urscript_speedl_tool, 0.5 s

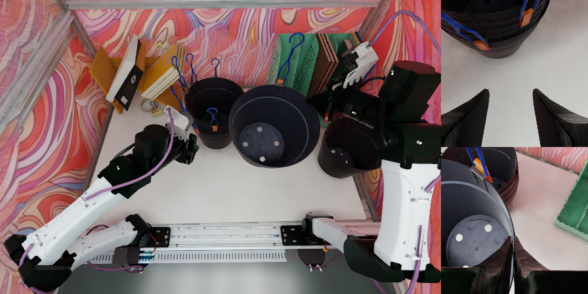R 232 414 385, -52 30 80, 85 9 52, 2. L -101 591 360, 48 42 77, 85 -1 -53, 48. Camera 849, -1 86 50, 100 1 0

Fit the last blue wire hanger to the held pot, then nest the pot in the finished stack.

speedl(in_tool([0.104, 0.036, 0.022, -0.26, 0.16, 0.12]), a=5) # right
rq_move(255) # right
speedl(in_tool([0.000, -0.001, 0.001, -0.01, -0.01, -0.01]), a=5) # left
rq_move(123) # left
